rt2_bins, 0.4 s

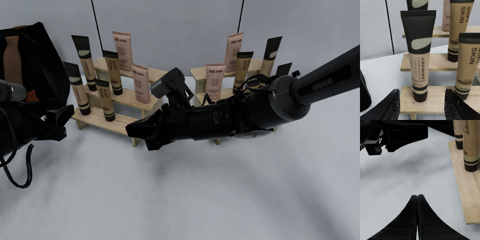R 361 68 109, 18 92 -34, 91 -29 -31, 0. L 423 228 110, 91 -35 -24, -36 -93 -1, 43. Camera 29 -13 439, 74 -2 -68, -1 -100 1

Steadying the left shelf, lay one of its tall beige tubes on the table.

0 128 128 128 128 128 128 255 128 128 129 128 128 128 146
